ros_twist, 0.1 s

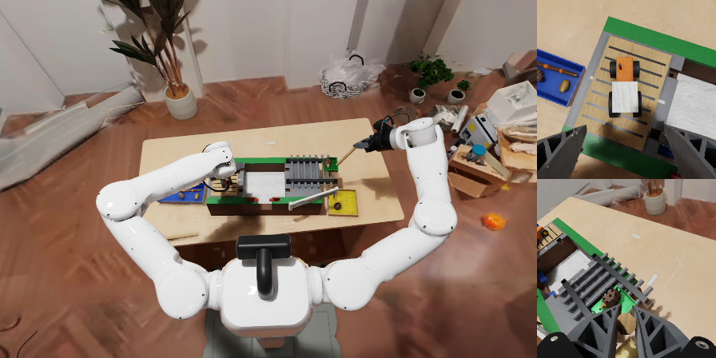R 538 -358 304, 39 64 -66, 67 -69 -28, 12. L 472 153 238, 35 11 -93, 28 -96 0, 62. Camera -173 -20 1273, 52 0 -86, -4 -100 -2

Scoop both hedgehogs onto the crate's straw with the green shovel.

right_twist: {linear: {x: -0.041, y: -0.076, z: -0.014}, angular: {x: 0.05, y: 0.00, z: 0.08}}
right_gripper: {position: 0.000}
left_twist: {linear: {x: 0.000, y: 0.000, z: 0.000}, angular: {x: 0.00, y: 0.00, z: 0.00}}
left_gripper: {position: 0.062}
